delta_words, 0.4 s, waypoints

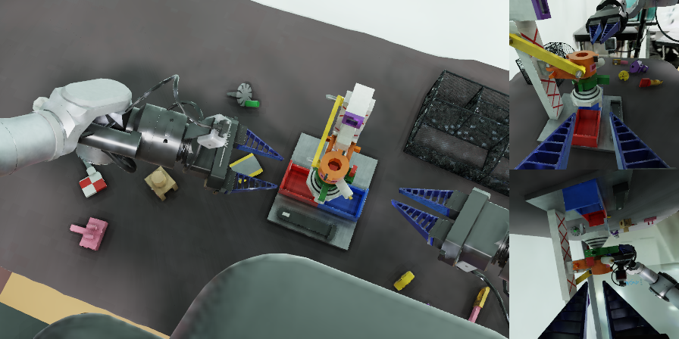R 222 733 206, -79 35 51, -57 -10 -82, 22. L 33 774 264, 95 21 -22, -23 3 -97, 47. Camera 892, 0 95 33, 100 0 0

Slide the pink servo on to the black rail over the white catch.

R right 47 up 10 near 74 cw 16 tipleft 11 L left 108 down 12 near 29 tipaway 5 ccw 2 tipleft 12 close 19
